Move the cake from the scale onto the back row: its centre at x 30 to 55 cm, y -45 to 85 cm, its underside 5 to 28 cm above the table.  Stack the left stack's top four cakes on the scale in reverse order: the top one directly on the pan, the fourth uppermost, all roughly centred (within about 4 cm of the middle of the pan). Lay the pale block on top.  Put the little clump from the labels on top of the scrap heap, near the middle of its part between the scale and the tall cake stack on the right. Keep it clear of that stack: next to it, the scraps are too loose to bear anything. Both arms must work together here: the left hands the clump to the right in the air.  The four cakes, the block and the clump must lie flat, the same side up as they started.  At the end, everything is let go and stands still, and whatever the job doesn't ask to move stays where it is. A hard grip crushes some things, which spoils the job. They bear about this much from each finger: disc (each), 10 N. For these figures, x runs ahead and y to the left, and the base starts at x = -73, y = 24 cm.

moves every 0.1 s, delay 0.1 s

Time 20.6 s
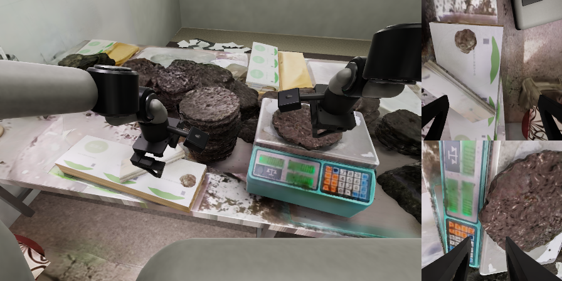C547 R565587343506595529516470594027e610512267 L474604331503600504471504404089e422514267

R503496515506504499500 L503504512503506499500
R502495514505503499479 L503503510503505500500
R503494515505504499478 L504503511503506500500
R503493517506504499490 L504504511502506499500
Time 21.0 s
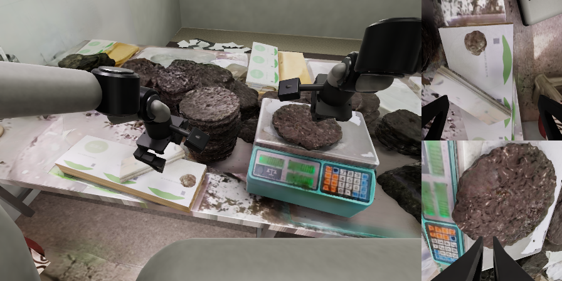C547 R567585350510592537521462590005e610514270 L475606335503600506462507408089e422516269

R502495513505503500500 L503502510502504499500
R502496511504502500500e497497504 L503501509503503500500
R502496509504502499500e496496504 L503500508502503500500
R501495508504502499500 L503500507502503499500
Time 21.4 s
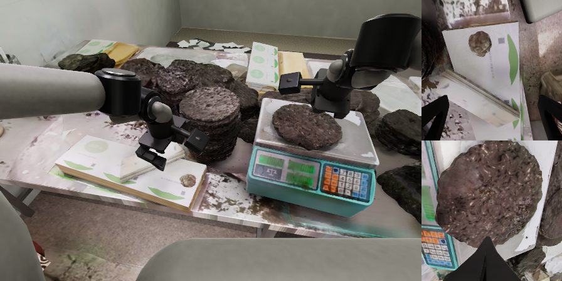C547 R569585354512591540526458587000e610515273 L476608337504600507457508410089e422517271

R498494508504501499500 L501500507502502499500
R501494508503501499500 L502500507502502500500
R501495508503501499500 L502500508502502500500
R501495508503501500500 L503499506502503500500
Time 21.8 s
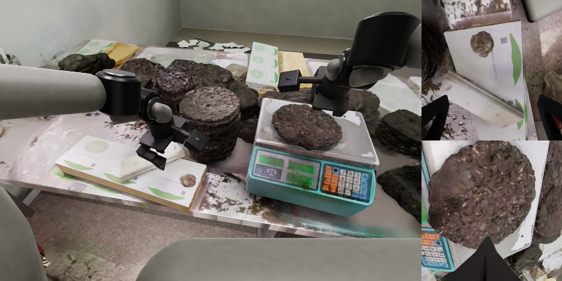C547 R569584355514589543526455585000e609515273 L476609338505600508455509411089e423518272

R500495506 L502499505
R500497503 L501498504
R500498503 L501498504
R500497503 L501498503
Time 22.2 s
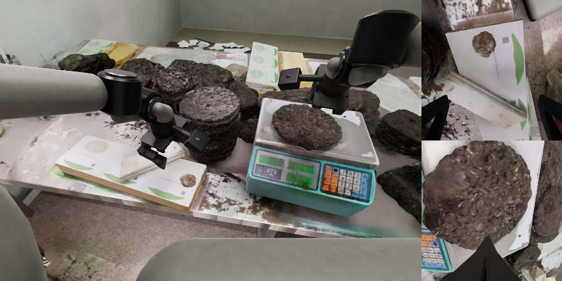C547 R569583357514589544527454585000e609515274 L476609339505600508453510412089e423518272

R500497503 L501498503
R499497502 L501498503
R499498501 L501498502
L501498501
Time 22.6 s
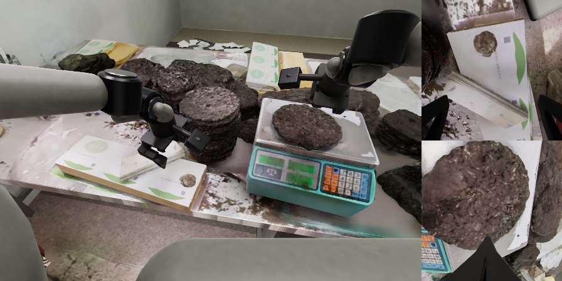C547 R569583357514588545527453584000e609515274 L477609339505599509453510412089e423519273

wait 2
R504502514502500499500 L503508502499496500500
R508506529503499499500 L505517504497493500500
R510509536504498498500 L507524503496491501500
R504506523502498499500 L506517500497494500500
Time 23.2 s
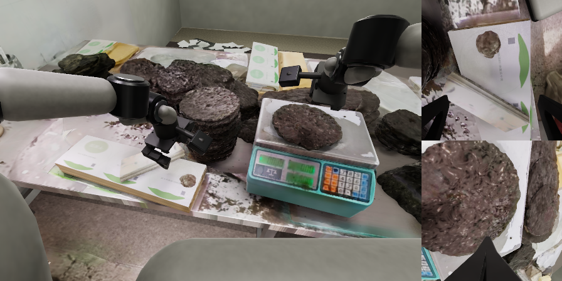C547 R572584365516586548527449582000e608517277 L477613341503600509458509410089e424521276

R503507521502498500500 L508516500497495500500
R505508528503498500500 L506519502497492501500
R510510534503498499500 L507523502496491501500
R504508522 L507516499497494500500
